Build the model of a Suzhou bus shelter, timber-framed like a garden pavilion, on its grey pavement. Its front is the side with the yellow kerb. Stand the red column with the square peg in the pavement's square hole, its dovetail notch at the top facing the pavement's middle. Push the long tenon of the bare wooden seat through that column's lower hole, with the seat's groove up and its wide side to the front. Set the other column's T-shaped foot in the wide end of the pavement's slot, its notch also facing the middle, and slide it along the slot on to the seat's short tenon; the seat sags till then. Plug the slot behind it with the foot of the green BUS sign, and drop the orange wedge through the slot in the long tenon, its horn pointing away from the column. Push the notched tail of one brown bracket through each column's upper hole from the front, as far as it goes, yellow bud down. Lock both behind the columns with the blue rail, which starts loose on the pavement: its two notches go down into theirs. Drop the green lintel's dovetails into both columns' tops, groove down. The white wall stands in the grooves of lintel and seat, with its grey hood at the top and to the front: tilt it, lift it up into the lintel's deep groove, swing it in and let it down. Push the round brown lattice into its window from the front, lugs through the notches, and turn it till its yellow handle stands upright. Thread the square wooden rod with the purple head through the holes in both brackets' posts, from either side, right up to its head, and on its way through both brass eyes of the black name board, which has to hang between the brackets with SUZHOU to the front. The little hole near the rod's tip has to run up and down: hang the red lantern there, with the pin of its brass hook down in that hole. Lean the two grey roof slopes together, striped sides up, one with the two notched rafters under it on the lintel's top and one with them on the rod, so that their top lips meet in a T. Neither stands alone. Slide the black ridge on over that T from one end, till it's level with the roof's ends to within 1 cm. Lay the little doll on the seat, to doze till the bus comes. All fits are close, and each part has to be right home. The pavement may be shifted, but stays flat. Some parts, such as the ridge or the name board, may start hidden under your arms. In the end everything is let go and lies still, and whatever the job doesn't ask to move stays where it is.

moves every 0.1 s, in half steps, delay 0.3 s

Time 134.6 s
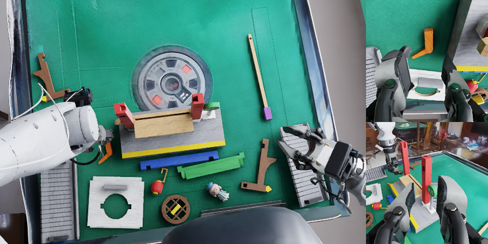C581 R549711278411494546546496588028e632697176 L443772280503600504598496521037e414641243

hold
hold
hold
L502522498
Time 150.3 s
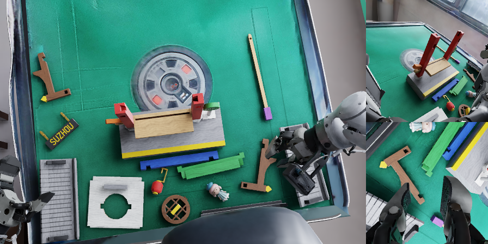C581 R553757265454584473420473553039e627649246 L419707258563497577574473438120e386634188

R498556475511462467500 L493492505506508513500
R498544477510468473500 L495496503503502505500
R497532483509476479500 Le496510473
R496526485507480483500 Le495512467
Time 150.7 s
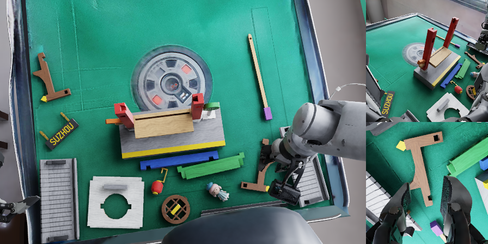C581 R554770261485595474404492525039e612647260 L417705258570503571571484431120e387630185

R497514491501488492500 L497496504
R497504493 L497498504
hold
hold
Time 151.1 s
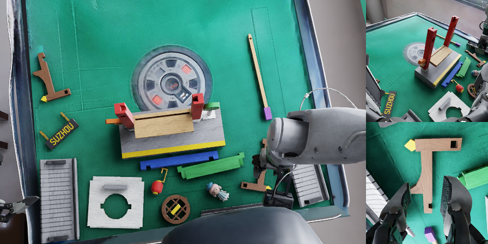C581 R553774259497597477401500514039e604649265 L417704258570502571571484431120e387631183

hold
R499522494
R500538490
R500534486
R500528490500502500500
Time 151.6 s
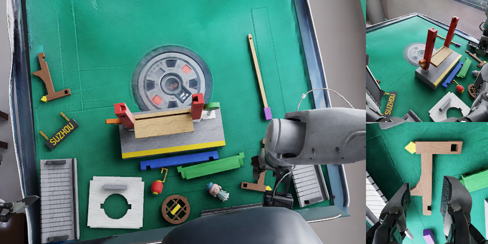C581 R553775259497597477401500514039e603650266 L417704258570502571571484431120e387631182

R499526492e480510511
R499524492e476506510
R505516495
R503514496
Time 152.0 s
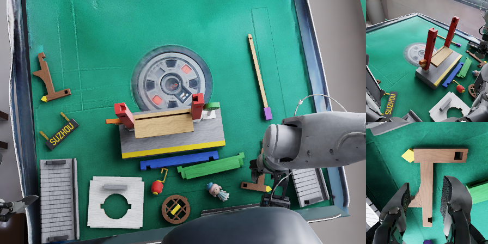C581 R553782257496597477401499516039e601654267 L417704258570502571571484431120e387631182

R501514496
R501514496
R501514496e481502507
R501516496e476502508
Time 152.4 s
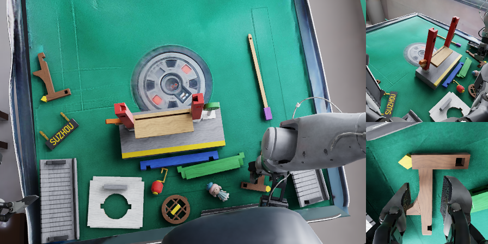C581 R553785256497597477401500515039e598655268 L417704258570502571571484431120e387631182

R504510499
R502504498498500500461
R502502500498500500461
R504502501500500500474
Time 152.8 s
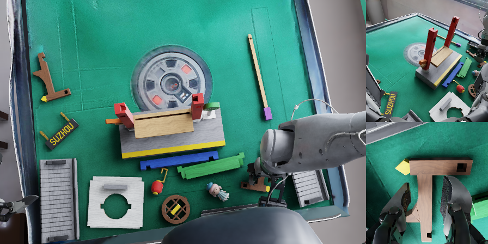C581 R553787256496597477401500515039e596656269 L417704258570502571571484431120e387631182

R502502500500500500484
R502502500500500498484
R502500500500500498484
hold
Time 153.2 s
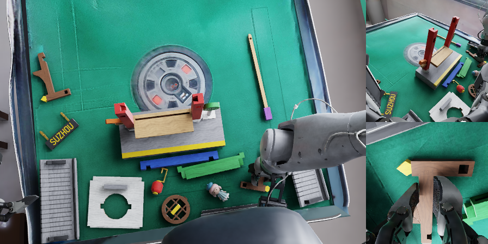C581 R553787256497597476401500515017e596656269 L417704258570502571571484431120e387631182

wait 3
R502478500
R502454500
R498428500
R496414499
R490396498501500504490
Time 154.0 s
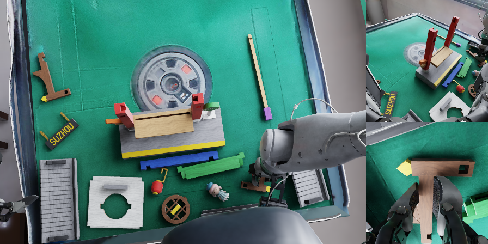C581 R553783255498597476401501515017e597652268 L417704258570502571571484431120e387631182

R486386498501502506490
R484380497496502513490
R484380497493502519490
R490380500492504525490e560432419
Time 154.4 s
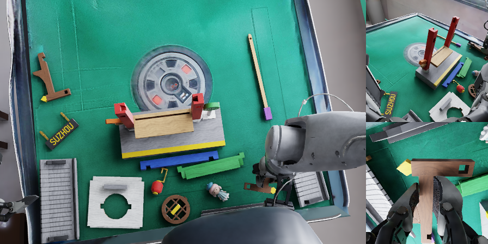C581 R552764254497597475401501515017e603639262 L417704258570502571571484431120e387631182

R490380498489506531490e565448411
R492380499487508540490
R488380498484510550490
R488384500482514558490
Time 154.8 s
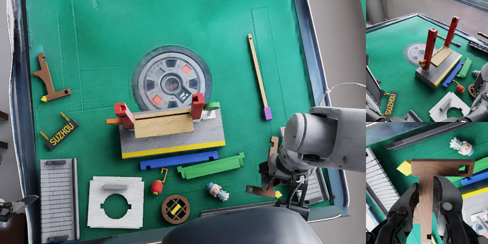C581 R549736251477591465403482518017e617628245 L417704258570502571571484431120e387631182

R491388505484516562490
R489400504487516565490
R489412506491518567490
R485430508495518568490
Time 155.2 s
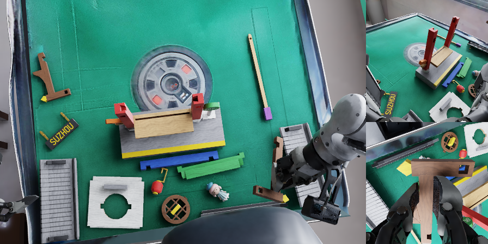C581 R547716249445572457416453528017e630631229 L417704258570502571571484431120e387631182

R478442509501518567490
R472468510508514560490
R470490509516510553490
R461514514521506546490
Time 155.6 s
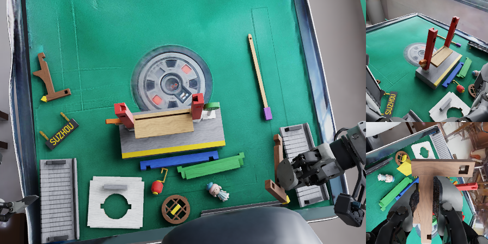C581 R544700251414536464451422539017e641646217 L417704258570502571571484431120e387631182

R455530515522502538490
R444542519524498536490
R435548526529496535490
R424556530527496531490e432674519
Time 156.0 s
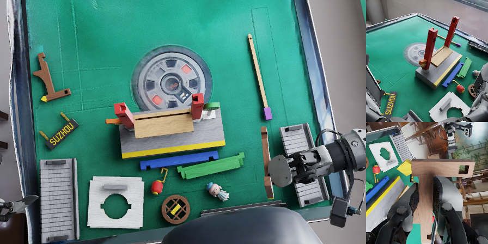C581 R537703253405513470478406527017e642667215 L417704258570502571571484431120e387631182

R420566532526492525490e419636535
R424566528520492515490
R430558529515494510490
R444548523509494508490
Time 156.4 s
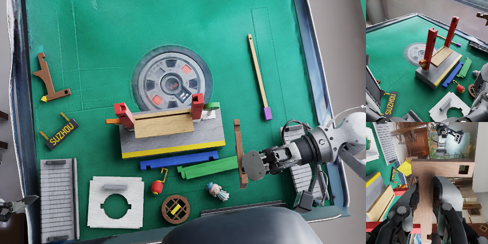C581 R524717258405503468495400506017e633699218 L417704258570502571571484431120e387631182

R454540521505496507490
R465528517
R473522514e478508525
R485510508e491498517
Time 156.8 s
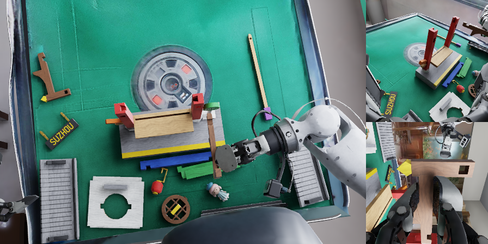C581 R513729263406501465499400499018e621712224 L417704258570502571571484431120e387631182

R496502501
R498498500
hold
hold
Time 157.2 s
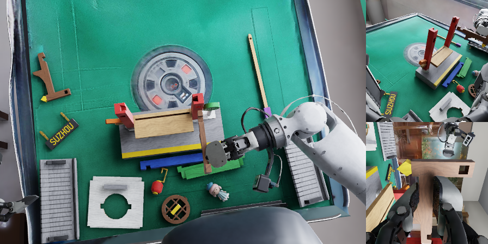C581 R510732265406501465500400499018e617714227 L417704258570502571571484431120e387631182

R497496506
R496492512500500500490
R497494508
R497496506
R499498506e502490514
R499498508e503488517
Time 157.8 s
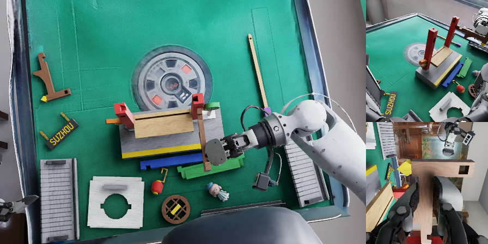C581 R509731266406501465500400499018e617714229 L417704258570502571571484431120e387631182

R501502508
R501500508
R499498508
R497498508
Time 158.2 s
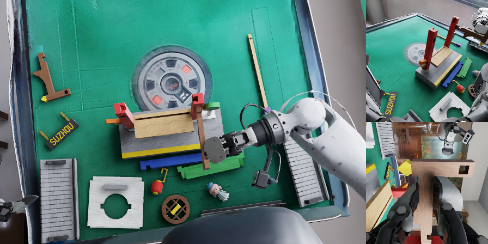C581 R509731268406501465500400499018e617713230 L417704258570502571571484431120e387631182

R499498508
Re502492511
Re503492509
hold
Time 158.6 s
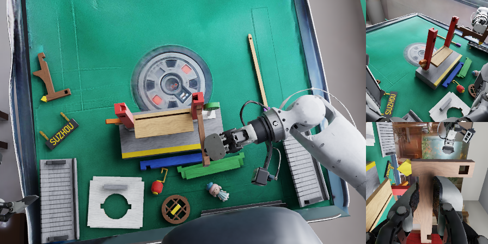C581 R509731269406501465500400499018e616713231 L417704258570502571571484431120e387631182

hold
hold
R499500504
R499500506
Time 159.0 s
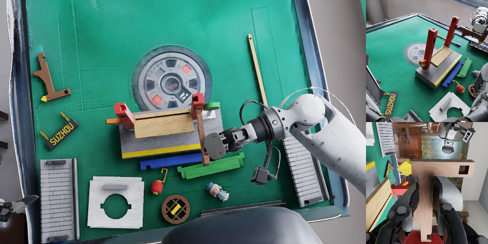C581 R509731269406501465500400499018e616712232 L417704258570502571571484431120e387631182

R498500510
R496500512
R496500510
R496500510e499490516
R498500512e499488518
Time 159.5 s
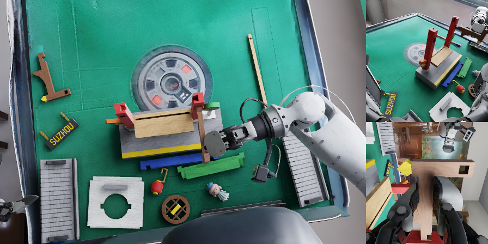C581 R509731271406501465500400498018e616712233 L417704258570502571571484431120e387631182

R500500510
R499500504
hold
hold
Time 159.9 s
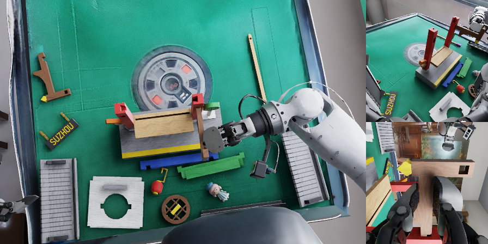C581 R509731273406501465500400499018e615711236 L417704258570502571571484431120e387631182

hold
R499500504
R499500506
R498498514
R497498520
R498498514
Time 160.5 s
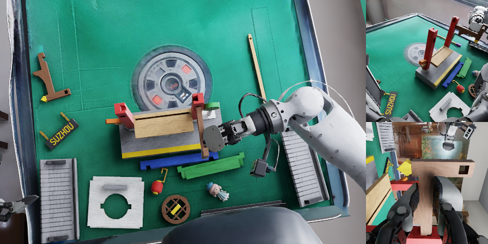C581 R508731274406501465500400499018e614711236 L417704258570502571571484431120e387631182

R498498512e497490518
R498500512e497488520
R499500516
R500500514
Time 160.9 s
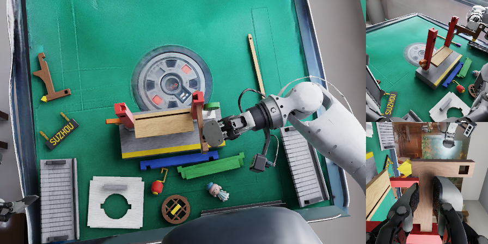C581 R508731277407500464500400499018e613711238 L417704258570502571571484431120e387631182

R496500512
R496500510
R498500510502498500490
R499500506e500490512
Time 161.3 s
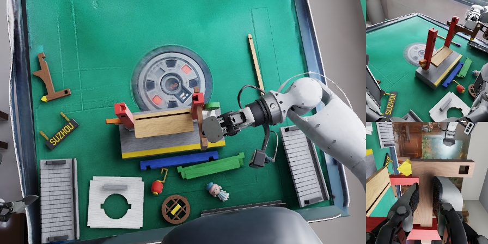C581 R508731280406501465500400499018e612709241 L417704258570502571571484431120e387631182

Re503490509
hold
hold
hold
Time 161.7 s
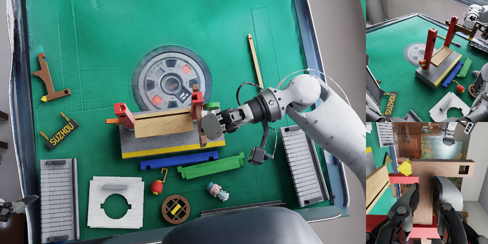C581 R507731280407501464500400498018e611709242 L417704258570502571571484431120e387631182

R502500502500502498518
R500500502500502500518
R500500500500500500515
hold
hold
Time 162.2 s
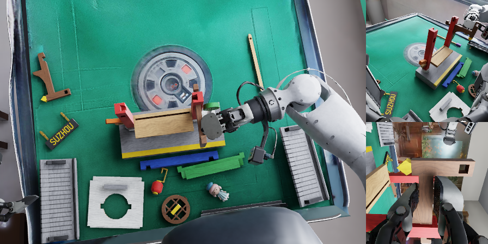C581 R507731281406501465500400498031e611708243 L417704258570502571571484431120e387631182

hold
hold
R517500505
R531500511
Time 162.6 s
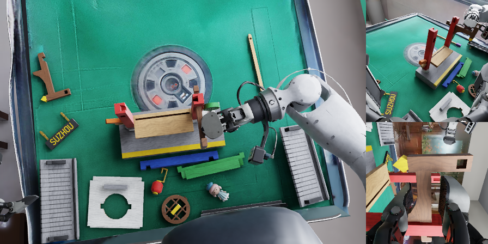C581 R508731281407501464500400498034e612708243 L417704258570502571571484431120e387631182

R534500518
R528498515
R522498512
R519500509e511482508
R515500508e511482510
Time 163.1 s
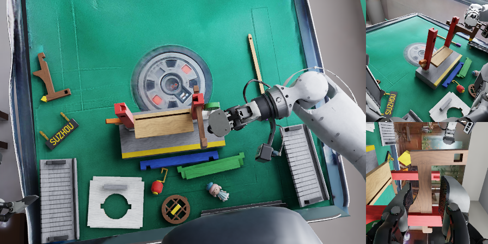C581 R513731283407501464500400498034e613707243 L417704258570502571571484431120e387631182

R517504507
R517502507
R515502505
R510500504
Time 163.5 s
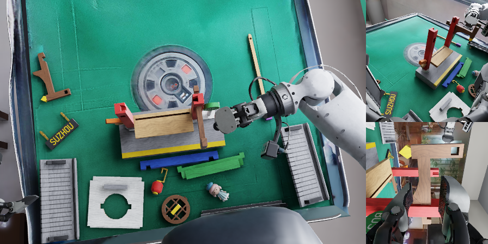C581 R516731284407501464500400498034e614705244 L417704258570502571571484431120e387631182

R506500503
Re505490505
Re505490505
hold
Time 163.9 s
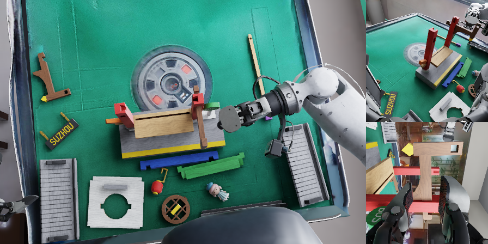C581 R518731285407501464500400498034e615704244 L417704258570502571571484431120e387631182

hold
hold
hold
hold
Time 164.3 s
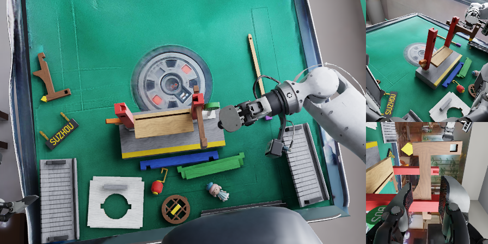C581 R518731285407501464500400498034e615703244 L417704258570502571571484431120e387631182

hold
R506498503490506500540 L512496500500500500460
R511496506481514503540 L526492502500500500460
R522498504469520505540 L542490513500502500460
R530496503461524506540 L553492523500502500460
R542490501453528504540 L550502539502504500463e490526484
R551482500446530505529 L542512551502506502478e483550483
